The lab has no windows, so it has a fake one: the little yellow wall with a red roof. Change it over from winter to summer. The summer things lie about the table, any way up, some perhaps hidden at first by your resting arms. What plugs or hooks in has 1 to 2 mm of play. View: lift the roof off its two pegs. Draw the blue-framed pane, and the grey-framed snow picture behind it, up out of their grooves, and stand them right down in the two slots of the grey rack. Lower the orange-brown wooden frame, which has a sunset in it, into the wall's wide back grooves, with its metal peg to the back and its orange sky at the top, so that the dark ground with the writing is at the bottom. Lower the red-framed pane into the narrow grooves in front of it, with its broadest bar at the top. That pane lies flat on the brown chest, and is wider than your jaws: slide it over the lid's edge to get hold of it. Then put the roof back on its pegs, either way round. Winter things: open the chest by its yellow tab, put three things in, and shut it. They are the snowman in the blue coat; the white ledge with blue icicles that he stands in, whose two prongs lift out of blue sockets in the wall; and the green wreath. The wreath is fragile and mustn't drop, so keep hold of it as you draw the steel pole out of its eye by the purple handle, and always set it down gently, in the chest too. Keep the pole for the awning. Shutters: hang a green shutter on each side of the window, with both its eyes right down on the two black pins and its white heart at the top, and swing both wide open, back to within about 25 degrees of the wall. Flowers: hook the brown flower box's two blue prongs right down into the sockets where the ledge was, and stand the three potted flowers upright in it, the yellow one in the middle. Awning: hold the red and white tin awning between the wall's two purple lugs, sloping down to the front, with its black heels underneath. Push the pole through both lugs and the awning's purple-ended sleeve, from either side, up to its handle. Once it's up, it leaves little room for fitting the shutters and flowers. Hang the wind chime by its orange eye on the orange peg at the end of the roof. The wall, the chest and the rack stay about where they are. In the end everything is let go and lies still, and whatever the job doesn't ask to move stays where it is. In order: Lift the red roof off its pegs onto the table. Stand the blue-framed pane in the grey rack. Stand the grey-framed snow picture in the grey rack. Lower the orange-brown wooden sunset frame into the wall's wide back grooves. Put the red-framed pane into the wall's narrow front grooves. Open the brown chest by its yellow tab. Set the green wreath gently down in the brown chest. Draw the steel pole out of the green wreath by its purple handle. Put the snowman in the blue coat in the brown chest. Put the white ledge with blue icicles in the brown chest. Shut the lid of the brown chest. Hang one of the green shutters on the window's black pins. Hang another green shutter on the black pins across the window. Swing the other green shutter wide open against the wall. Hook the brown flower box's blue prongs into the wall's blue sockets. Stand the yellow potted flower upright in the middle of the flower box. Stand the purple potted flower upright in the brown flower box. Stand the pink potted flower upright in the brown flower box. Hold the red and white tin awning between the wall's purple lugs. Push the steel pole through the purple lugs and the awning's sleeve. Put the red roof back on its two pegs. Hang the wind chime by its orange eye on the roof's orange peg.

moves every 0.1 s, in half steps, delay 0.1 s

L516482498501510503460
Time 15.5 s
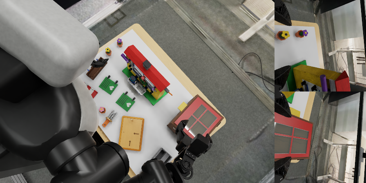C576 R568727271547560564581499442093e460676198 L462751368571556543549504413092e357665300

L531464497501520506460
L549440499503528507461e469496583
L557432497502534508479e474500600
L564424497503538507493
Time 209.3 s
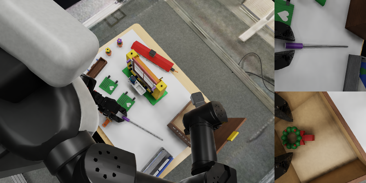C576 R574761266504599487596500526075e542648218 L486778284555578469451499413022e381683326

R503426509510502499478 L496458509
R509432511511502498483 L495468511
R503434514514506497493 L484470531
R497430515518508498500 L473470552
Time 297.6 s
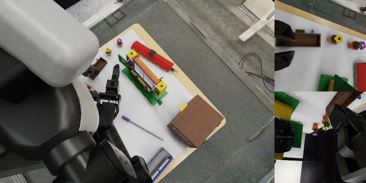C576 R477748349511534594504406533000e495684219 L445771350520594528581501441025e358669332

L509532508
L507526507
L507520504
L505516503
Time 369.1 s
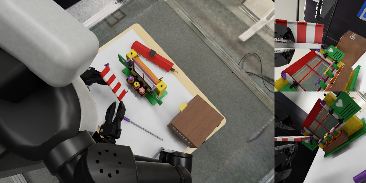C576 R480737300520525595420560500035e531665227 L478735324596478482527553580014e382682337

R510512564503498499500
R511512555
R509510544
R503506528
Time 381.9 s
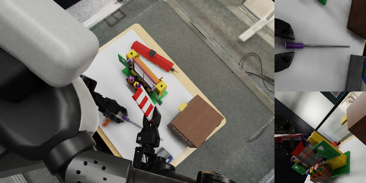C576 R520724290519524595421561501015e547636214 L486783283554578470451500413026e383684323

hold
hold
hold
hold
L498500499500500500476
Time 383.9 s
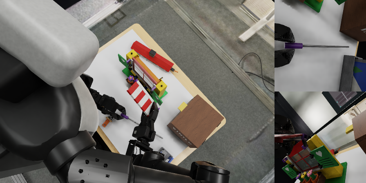C576 R518725297531519593440580503015e546642220 L484771287558576473451507413014e375680327

R481502526499504483490e489532531 L468492544514504490490
R483504522500504486490 L473492544512504489490
R486508522499504480490 L471488555516504487490
R485508526499504480490 L461492565519504486490
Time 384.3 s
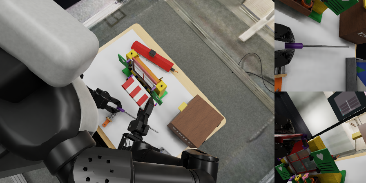C576 R515725302537515592453588505015e542650226 L478769298564574480449521417014e367675334

R488510526499506480490e470544502 L462488561517506485490
R487512527498506477490e466550494 L461490563519506486490
R487514523497506479490 L464490565519506486490
R486514524499506480490 L463492562519506486490
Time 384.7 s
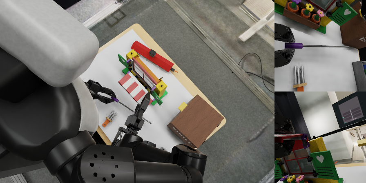C576 R513728307542509590469595504015e536659229 L471766310572568486449538423014e361668342

R488516526500506478490 L461492565522506486490
R488518526500506478490e452548497 L459492562519506486490
R488518526497506479490e449548490 L461494563518506488490
R489522519497508479490 L461494565521506487490
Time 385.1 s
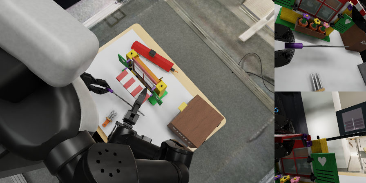C576 R511731313547503588486599504015e528668232 L463764323579561492451554431014e357661350

R487520523499506480490 L462492564519506486490
R489520519498506482490 L461492563519506486490
R491518518498504484490e458528506 L461492565519506486490
R492516516498504484490e460526502 L461492563519506486490
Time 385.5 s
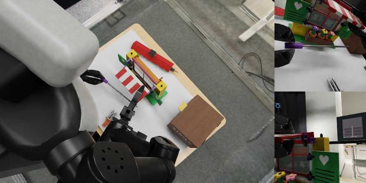C576 R508734318550496587500600504015e519674234 L456761335585552496456568441014e355656355

R498512506498504492490 L461492565521506487490e495484511
L461494565519506486490e496488509
L463492567519504486490
L463494567521504487490
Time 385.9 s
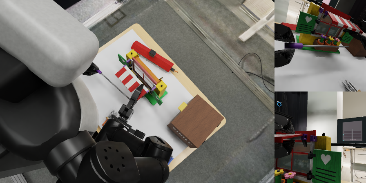C576 R508735318551495586504600503015e515677234 L448759347590543499462580453014e355654358

L466490566520506484490
L466492566519506486490
L466492569521504487490
L466490569519504486490
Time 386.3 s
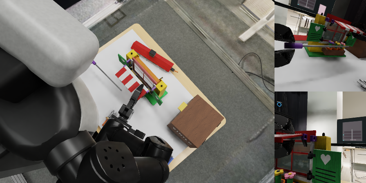C576 R508735318551495586504600504015e515677234 L441756360595532500470589467014e356654360

L466490566519506486490
L477486567518504488490
L486482568515504488490
L496484553511502491490
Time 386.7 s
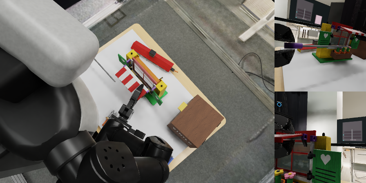C576 R508735318551495586504600504015e515677234 L435752373598522499478595479014e359655362

L513480549508500496490
L528468548
L531464554505500496490
L536462550
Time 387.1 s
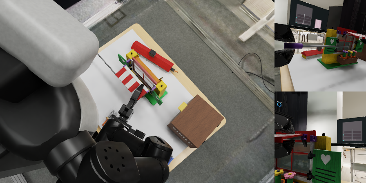C576 R508735318551495586504600504015e515677234 L438748382598520500480596483014e361653365

L538464544
L536464543
L530470534
L519482522
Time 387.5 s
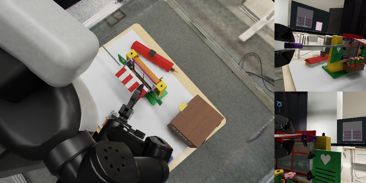C576 R508735318551495586504600504015e515677234 L444742390598520500480597483014e362650369

L517484518
L517484518
L516482520
L513486516
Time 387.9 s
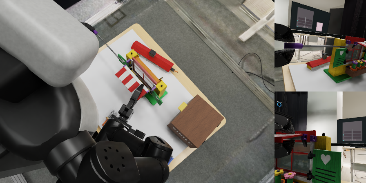C576 R508735318551495586504600504015e515677234 L447739393598520500481597483014e362649370

L513488513
L514488514
L512488515
L512488515
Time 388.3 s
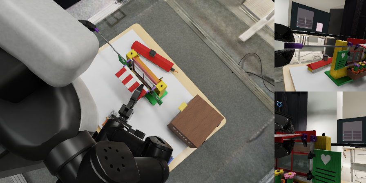C576 R508735318551495586504600504015e515677234 L449738394598520500481597483014e362648371

L509490511
L507492507
L504496505
L504496505
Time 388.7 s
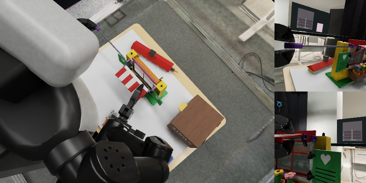C576 R508735318551495586504600504015e515677234 L449737396598520500481597483014e363648372

L504496505
L504496505
L504496505
L504496505
L503498502
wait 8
R502502501499506502490
R505506503498514503490
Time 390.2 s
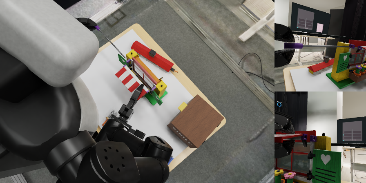C576 R509736318552495585504600503015e515677234 L450737396598519500481597483014e363648372

R501504503498510503490
hold
hold
hold
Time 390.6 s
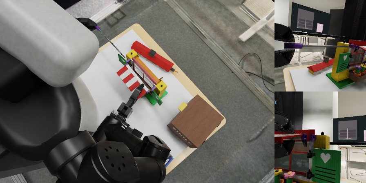C576 R509736319556497583503600502015e513678235 L450737396598519500481597483014e363648372

R503502502
R508502506
R510500507
R511498509
R508498510
R506498509
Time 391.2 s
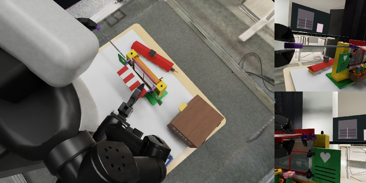C576 R509736319556497583502600502015e513678235 L450737396598519500481597483014e363648372

R505498511501498498490
R506498509
R506496509500496500490e506496494
R506498509
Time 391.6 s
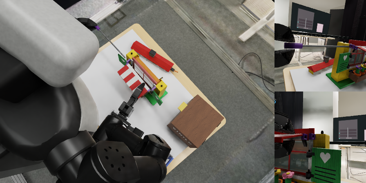C576 R510737321555497584502600502015e514678235 L450737396598519500481597483014e363648372

R500500500
R500500500
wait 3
R494500494
R489500491
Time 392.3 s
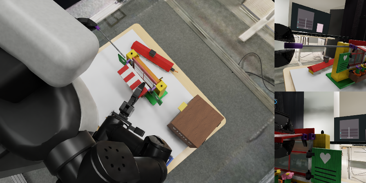C576 R510736321554497584502600502015e514678234 L450737396598519500481597483015e363648372

R486500488
R491500492
R493500493
R491500492
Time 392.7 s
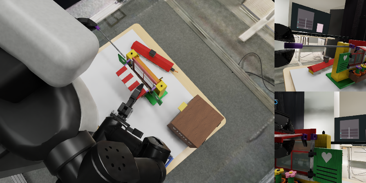C576 R508736319554497584502600502015e513678233 L450737396598519500481597483015e363648372

R488500489
R489500491
R494500494
hold
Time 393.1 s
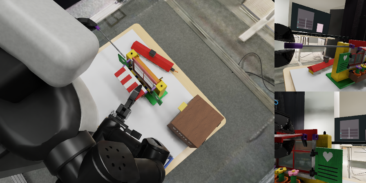C576 R506736318554497584502600502015e512679233 L450737396598519500481597483015e363648372

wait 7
R505500503
R511500505500502500490
R509500504
R513500506
R514500507501502498490
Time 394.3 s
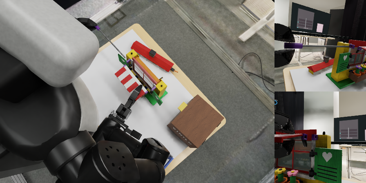C576 R507736318555497583502600502015e512679233 L450737396598519500481597483015e363648372

R514498507
R508498506
R504498505
R504498505
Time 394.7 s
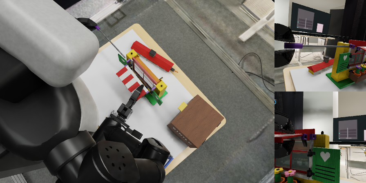C576 R508737318556497583503600502015e512679233 L450737396598519500481597483015e363648372

R504498505
R501498506
hold
hold
hold
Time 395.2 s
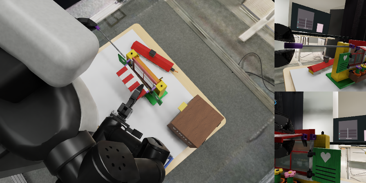C576 R508736319556496583503600503015e512678233 L450737396598519500481597483015e363648372

hold
R505500503
R508500506
R509500508
R507500507
R503500507
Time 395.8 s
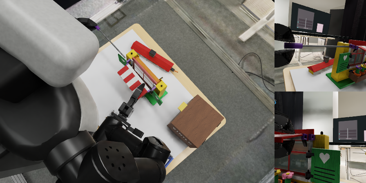C576 R510736320556496583503600503015e513678234 L450737396598519500481597483015e363648372

R501502506
R499502504
R501500503
R502500504499498502490
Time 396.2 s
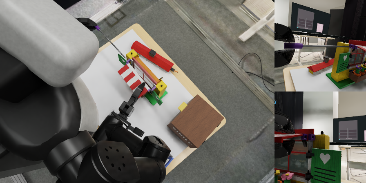C576 R510736321556496583503600503015e513678234 L450737396598519500481597483015e363648372

R502500504499496502490
R502500501
R502500501500496500490
R502500501
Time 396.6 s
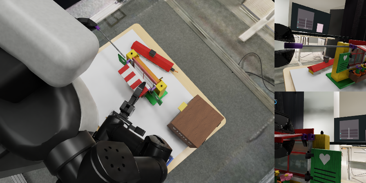C576 R511736321554497584503600502015e514677235 L450737396598519500481597483015e363648372

R502500501500496500490
R502502501
R502502501500496500490
R502500501
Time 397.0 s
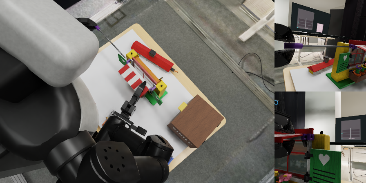C576 R511736322552496585503600503015e516677235 L450737396598519500481597483015e363648372

R503500502
R505502503
R507502504
R507500504e509494511
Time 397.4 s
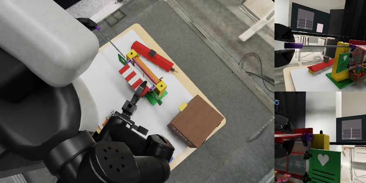C576 R512736323552496585503600503015e517676236 L450737396598519500481597483015e363648372

R507500504e509494511
R504498505
hold
hold
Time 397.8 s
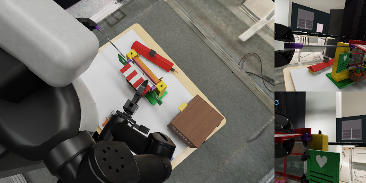C576 R513736323552496585503600503015e517675237 L450737396598519500481597483015e363648372

hold
R500504500
hold
hold
hold
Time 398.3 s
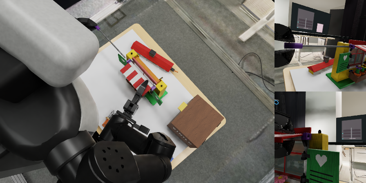C576 R513736323552496586503600503015e517675237 L450737396598519500481597483015e363648372

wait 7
L502500497
L507500493497502501490
L508500491
L507500493
L506502492
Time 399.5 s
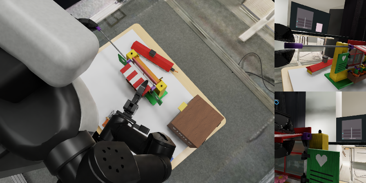C576 R513736323552496586503600503015e517675237 L452736395598519499481597483015e363648372

L506502492
L504502491
L504500491
L503502492
